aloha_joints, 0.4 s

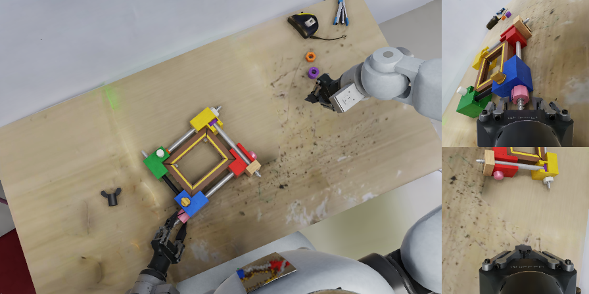R joints -7 10 -62 109 0 -9 -39, 392 -317 139, 28 27 -92, 92 19 34, 0. L joints 18 -41 115 -101 -14 1 -59, 255 111 24, 61 -61 -50, -74 -21 -64, 43. Camera 145 41 1239, 20 -9 -98, -42 -91 0
[0.318, -0.713, 2.009, -1.770, -0.243, 0.014, -1.022, 0.42, -0.123, 0.183, -1.089, 1.900, -0.008, -0.159, -0.677, 0.00]

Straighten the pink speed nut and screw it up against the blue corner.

[0.321, -0.716, 2.008, -1.769, -0.242, 0.011, -1.027, 0.20, -0.123, 0.183, -1.089, 1.900, -0.008, -0.159, -0.677, 0.00]
